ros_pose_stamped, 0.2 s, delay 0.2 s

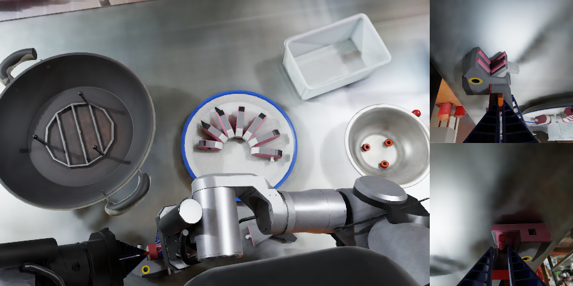R 200 121 42, -4 37 -93, -100 -10 0, 19. L 190 159 60, 6 -54 -84, 99 10 0, 6. Camera 155 11 838, 30 -5 -95, -17 -99 0
right_pose: {position: {x: 0.2000, y: 0.1210, z: 0.0417}, orientation: {x: -0.727, y: 0.660, z: 0.140, w: 0.127}}
right_gripper: {position: 0.0186}
left_pose: {position: {x: 0.1898, y: 0.1585, z: 0.0604}, orientation: {x: 0.642, y: 0.712, z: -0.189, w: 0.213}}
left_gripper: {position: 0.0059}

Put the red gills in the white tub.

right_pose: {position: {x: 0.1979, y: 0.1271, z: 0.0313}, orientation: {x: -0.728, y: 0.658, z: 0.143, w: 0.128}}
right_gripper: {position: 0.0184}
left_pose: {position: {x: 0.1899, y: 0.1583, z: 0.0604}, orientation: {x: 0.641, y: 0.712, z: -0.190, w: 0.214}}
left_gripper: {position: 0.0000}
